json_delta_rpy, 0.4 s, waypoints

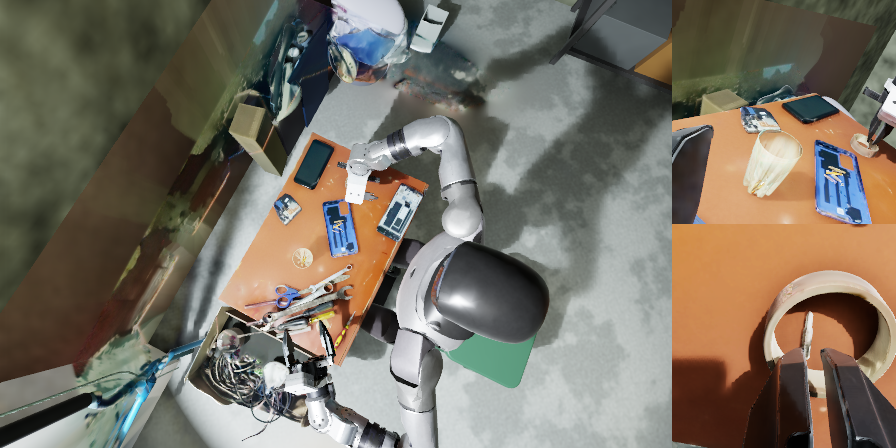R 259 -217 29, 0 -1 -100, 96 28 -1, 6. L 201 193 191, 65 -76 -1, -71 -62 34, 77. Camera 173 94 933, 9 -19 -98, -90 -44 0

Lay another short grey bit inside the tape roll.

{"right": {"position": {"x": 0.4, "y": 2.1, "z": 14.6}, "rotation": {"roll": 0.4, "pitch": 0.3, "yaw": -0.1}, "grip": 0.07}, "left": {"position": {"x": 0.2, "y": 0.1, "z": -0.1}, "grip": 0.96}}
